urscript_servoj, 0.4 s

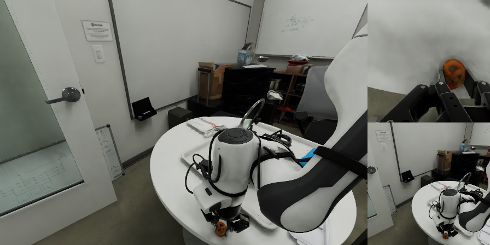R joints 12 68 12 -88 -22 152 -77, 583 262 13, 0 0 -100, -92 -39 0, 31. Camera 476 533 532, 62 -63 -47, -71 -70 -1
servoj([0.2053, 1.1881, 0.2102, -1.5373, -0.3876, 2.6593, -1.3381])
rq_move(167)

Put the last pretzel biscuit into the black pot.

servoj([0.2061, 1.1793, 0.2094, -1.5507, -0.3879, 2.6640, -1.3350])
rq_move(254)
